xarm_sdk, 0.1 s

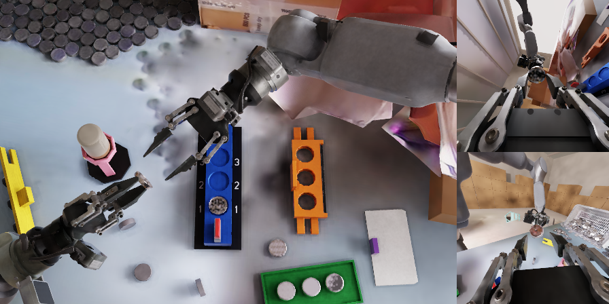R 385 102 260, -47 86 -21, 82 51 27, 50. L 361 144 247, 31 -92 23, -5 -26 -96, 38. Camera 118 44 1002, 34 -7 -94, -20 -98 0
right.set_servo_cartesian([384.8, 101.8, 260.4, 127.7, -70.2, 172.8])
right.set_gripper_position(478)
left.set_servo_cartesian([361.1, 143.8, 247.4, -76.4, -7.1, -162.9])
left.set_gripper_position(369)

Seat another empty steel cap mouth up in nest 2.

right.set_servo_cartesian([375.5, 117.5, 255.4, 128.9, -70.2, 171.9])
right.set_gripper_position(487)
left.set_gripper_position(0)
